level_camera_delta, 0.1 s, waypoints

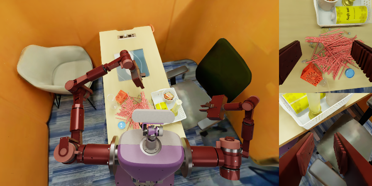R 444 1027 429, -49 82 30, 40 -9 91, 26. L 14 948 589, 34 94 -6, 18 -13 -97, 68. Camera 1225, 0 88 47, 100 0 0

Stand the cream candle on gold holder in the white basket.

done
